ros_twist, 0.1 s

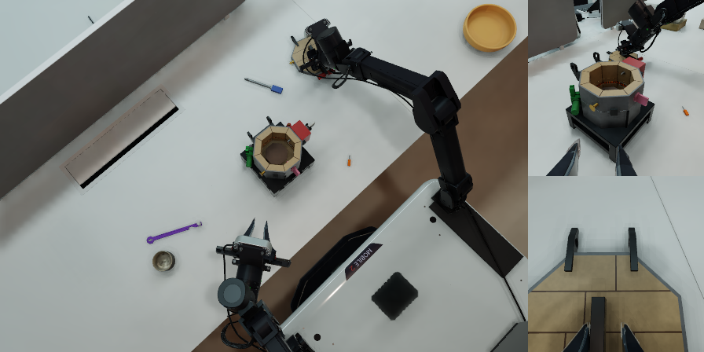R 581 -343 31, 63 -17 -76, -27 -96 0, 25. L 294 156 225, 57 -79 -21, -81 -58 -1, 27. Camera 204 200 1200, 17 -13 -98, -69 -73 -2

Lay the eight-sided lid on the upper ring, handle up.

right_twist: {linear: {x: -0.002, y: 0.024, z: -0.010}, angular: {x: 0.00, y: 0.00, z: 0.00}}
right_gripper: {position: 0.025}
left_twist: {linear: {x: 0.000, y: 0.000, z: 0.000}, angular: {x: 0.00, y: 0.00, z: 0.00}}
left_gripper: {position: 0.028}
